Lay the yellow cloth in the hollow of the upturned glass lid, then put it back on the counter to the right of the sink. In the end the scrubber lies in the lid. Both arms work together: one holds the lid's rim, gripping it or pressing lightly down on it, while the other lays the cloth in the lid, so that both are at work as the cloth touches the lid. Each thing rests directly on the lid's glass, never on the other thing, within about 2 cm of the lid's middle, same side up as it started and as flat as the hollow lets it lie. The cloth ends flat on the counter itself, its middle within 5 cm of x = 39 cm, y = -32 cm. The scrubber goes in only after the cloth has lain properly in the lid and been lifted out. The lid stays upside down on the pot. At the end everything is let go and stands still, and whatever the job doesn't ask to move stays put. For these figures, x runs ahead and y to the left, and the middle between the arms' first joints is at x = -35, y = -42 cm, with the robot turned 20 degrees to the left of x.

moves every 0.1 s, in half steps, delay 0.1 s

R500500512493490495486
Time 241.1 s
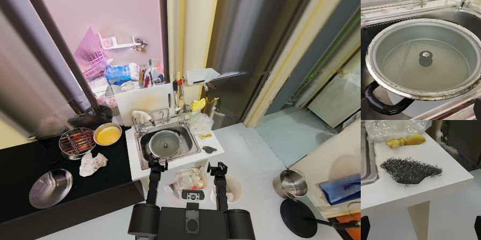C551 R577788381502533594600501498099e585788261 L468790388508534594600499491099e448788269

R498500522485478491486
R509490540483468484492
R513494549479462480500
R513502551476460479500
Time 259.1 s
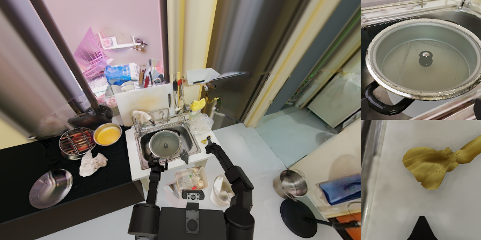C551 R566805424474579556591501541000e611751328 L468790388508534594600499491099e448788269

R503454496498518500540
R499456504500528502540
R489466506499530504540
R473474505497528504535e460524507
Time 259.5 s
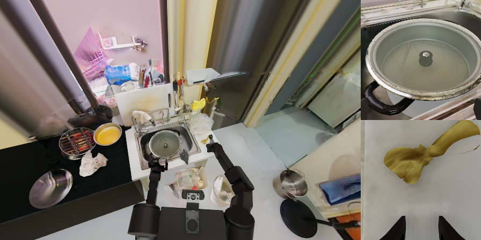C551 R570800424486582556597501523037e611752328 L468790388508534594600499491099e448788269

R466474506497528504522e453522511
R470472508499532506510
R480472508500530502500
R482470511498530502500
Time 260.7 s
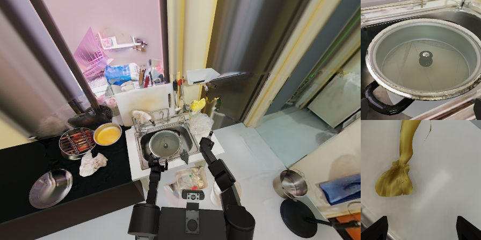C551 R565793425521589540587502450064e586751340 L468790388508534594600499491099e448788269

R502480513498522498500
R500484512498516500500
R502486509500508500500
R504486509
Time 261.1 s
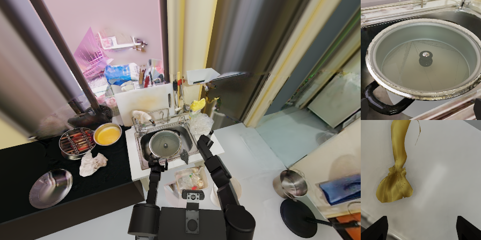C551 R565792426526590534579500439064e580748344 L468790388508534594600499491099e448788269

R503486507
R503486507
R505486507
R504486509
R503486507
R503490507
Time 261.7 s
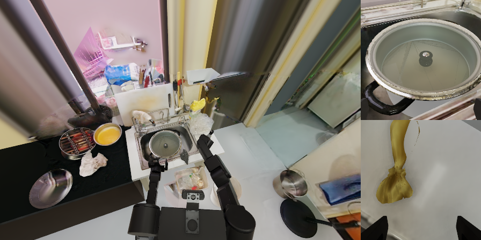C551 R565792426527590534579500438064e579747345 L468790388508534594600499491099e448788269

R504494503
hold
hold
R503508525509490494518
R505518548516482489518
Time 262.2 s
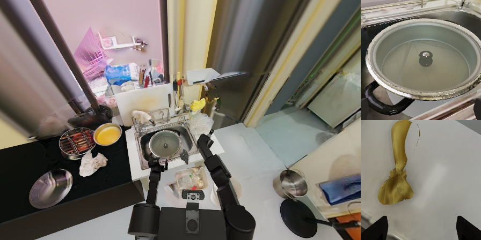C551 R565790428528589537580500439068e579747345 L468790388508534594600499491099e448788269

R505542546512484492510
R501554537508486491500
R499548526505488495500
R502546513
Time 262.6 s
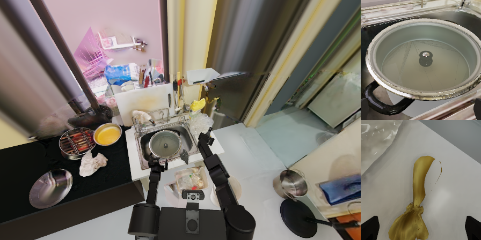C551 R567795439529581552587501451081e577746345 L468790388508534594600499491099e448788269

R503542505
R498540500494502501500
R494534499
R495528495
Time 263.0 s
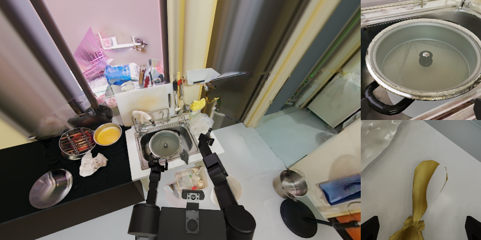C551 R568800442529580553588500452081e574745347 L468790388508534594600499491099e448788269

R495526493
R495526495
R491526496
R491524496
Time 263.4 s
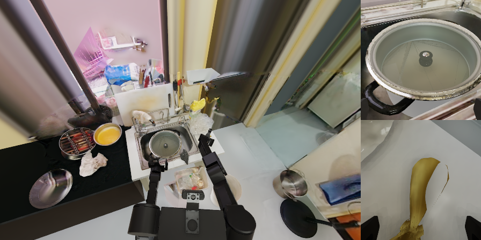C551 R569803442529580552588499452081e572743348 L468790388508534594600499491099e448788269

R493522495
R493518493496500501495
R494516491498500502495
R494516491498502502492
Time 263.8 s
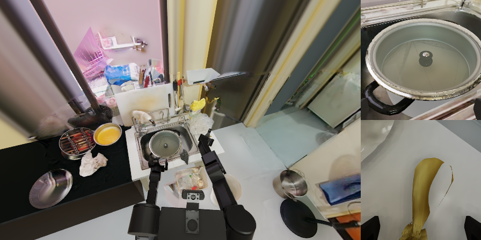C551 R569805443529580552588500452078e571741349 L468790388508534594600499491099e448788269

R493512493498500502492
R491512492495500503492
R491512492498500502492
R493510493498500502492
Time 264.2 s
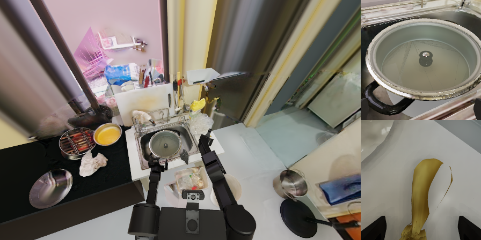C551 R569805443529580552587500451066e571741349 L468790388508534594600499491099e448788269

R491508494498500502492
R493504497498498502492
R493506497498498502492
R492504498500498500492
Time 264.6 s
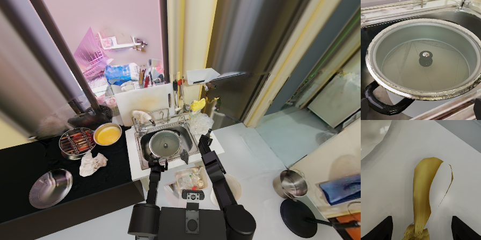C551 R569805442529580552587500451054e570741349 L468790388508534594600499491099e448788269

R494506497500500500492
R494506497500500500492
R496506497500500500492
R505504497498500500492
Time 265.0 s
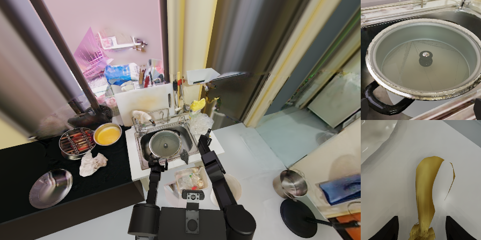C551 R567805443528580552588500452043e570741349 L468790388508534594600499491099e448788269

R509506496498502500492
R511506496498502500492
R509504498498502500495
R509504498498502500495
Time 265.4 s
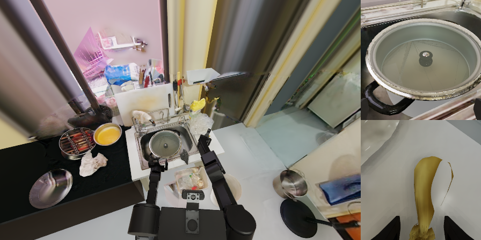C551 R567805443528580552588500452041e570741349 L468790388508534594600499491099e448788269

R504478489498500500506 L521494516487504502465
R498450481 L545490533475506503465
R485444473509494496500 L559466552479508504479
R479434472513494496500 L563464553481508502500
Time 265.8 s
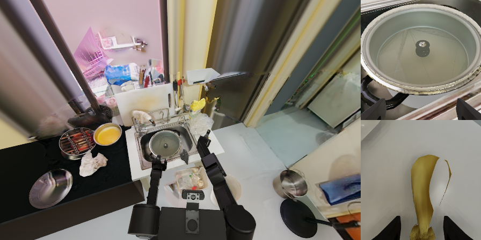C551 R565804436528584546587498451040e572746346 L471790391509547588599501489064e448788275

R468436477515492499500 L554478539481508502500
R463446470513490498500 L550488538479508504500
R467456461511492498500 L551488540477506504500
R471466458511492498500 L555484543479506502500
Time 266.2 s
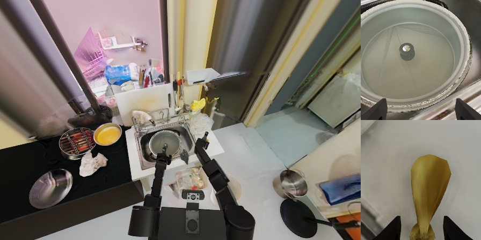C551 R558798427527583549588499453040e578755340 L480786398511561579599501484064e453788291

R468470455509492498500 L556484539479508502500
R466464455509492498500 L548488536479508504500
R467464459510490500500 L544488537481506504500
R468474455510490500500 L539490530485504503500e506476562
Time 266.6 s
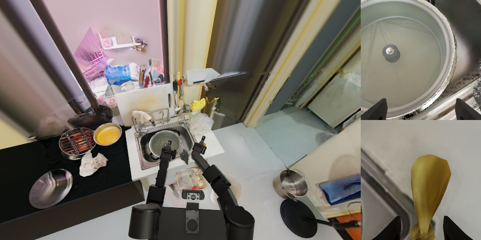C551 R551797416525583550590499457039e580760335 L489784404513573568598501480064e458784304

R474482454509494498500 L532494523489504502500e499478549
R473486460507494497500 L526498515491506502500
R485482481506494499500 L506500513493502503500
R497492495506496499500 L504498509
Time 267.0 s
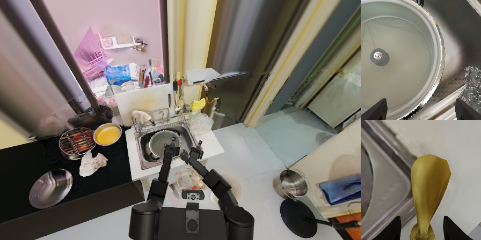C551 R544797407523582552592500460039e581764331 L494782407514577562598500478064e460781313

R506504499507500497500 L505500505
R507512497 L504500503e482492511
R503512496 L504500503e479492512
R500502502 L497498506
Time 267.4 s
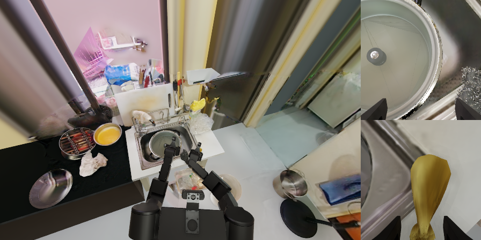C551 R543800405523581553592499461039e581766329 L495783407514578561598499478064e459780314

R499500506 L497496506
R498502508
R501506506
R503508505
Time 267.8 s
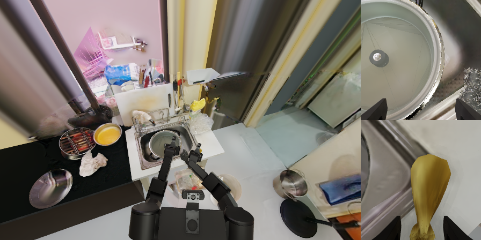C551 R543802404523581554592500461039e580767328 L495782408514578561597501478064e457780315

R503504507 Le483494505
R503496507 Le483494505
R500490508 L496500501
R502490509
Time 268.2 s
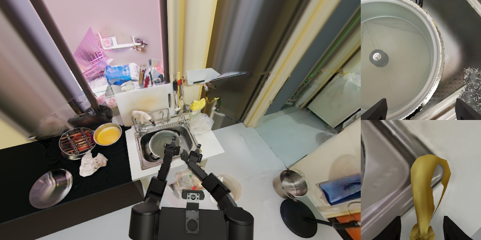C551 R543804404523581554592500461039e579768327 L495782408514578561597501478064e456779316

R502490509
R502490509
R503492507
R501492506
R499494504
R500496502
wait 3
R500496502500500500515
R500492502500500500515
R500484502502500500519
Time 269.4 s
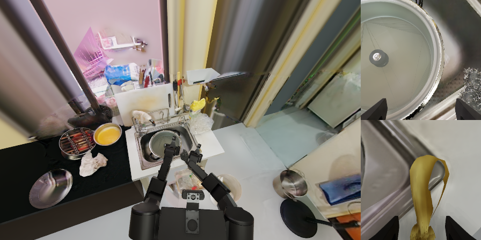C551 R543804404523581554592500461048e579768327 L495782408514578561597500478064e456779316

R499476504502498500510
R507452505502496498506
R511426508504494499500
R553424518504482499500
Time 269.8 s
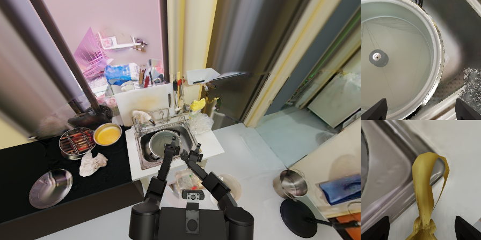C551 R542800403522583551592500461061e582766328 L495782408514578561597500478064e455779316

R594440522502472498500 Le487496504
R628464514498470498500 L525504495498506500500e496494509
R632468515498470500500 L545508490497512506500
R621466515498470502500 L577514482493516503500
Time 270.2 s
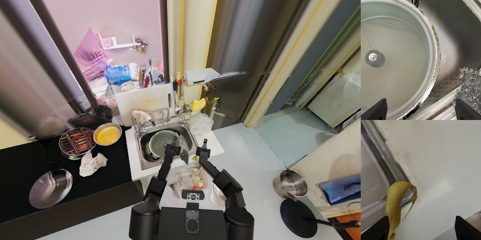C551 R557792407510585552598499482062e600760327 L497783408515579560597501475064e455778317

R619466515498470500500 L596516480491520502500
R613466516498474498500 L612514477492524500500
R607468517498478498500 L608512478493522503500
R581478514498484498500 L600514479491520502500e533484529
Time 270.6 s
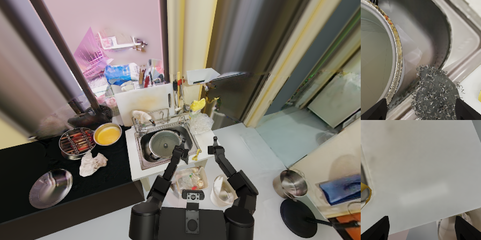C551 R576787409496586550600501506062e618752321 L515786404521582554593501462064e461777320

R573490510499492496500 L602516477491520502500e530480534
R546496503 L587514482493520505500
R530496502 L579512481493516503500
R518496501 L562510484494512501500
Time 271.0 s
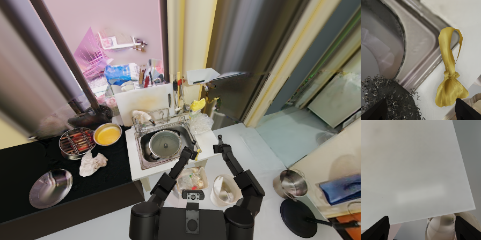C551 R584786411493587549599501514062e625748319 L531789400525585547587502450064e467774325

R516496501 L547506489496510499500e510484522
R516496501 L525502495e498486520
R516496501 L506500501
R516498501 L489504502
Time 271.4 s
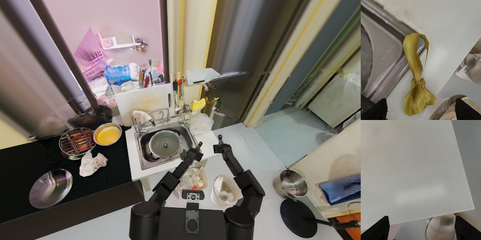C551 R584785411493587550599500514062e625748319 L541789398529586543583500444064e471772328

R510498500 L489506502
R504500499 L491504502
L494504501
L494504501
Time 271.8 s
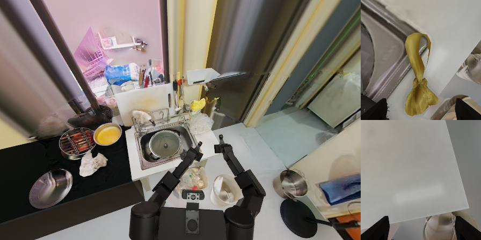C551 R586785411494587550599500513062e625747319 L541789398528586543583500444064e470772328

L496504499
hold
hold
hold
